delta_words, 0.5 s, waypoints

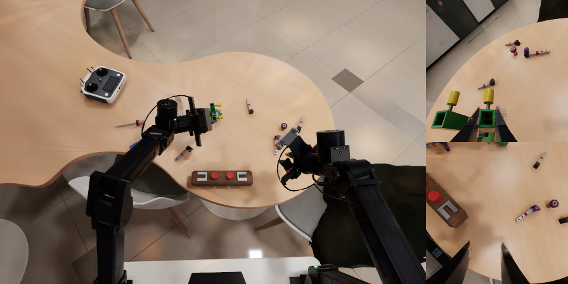R 221 682 309, -39 79 48, 75 -3 66, 32. L -2 720 486, 87 30 38, 16 57 -81, 16. Camera 877, -1 88 48, 100 1 0

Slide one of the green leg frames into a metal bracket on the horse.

R left 75 up 14 away 95 tipaway 13 ccw 31 tipright 11 close 1 L right 92 down 12 near 79 tipaway 10 cw 22 tipright 3 close 15
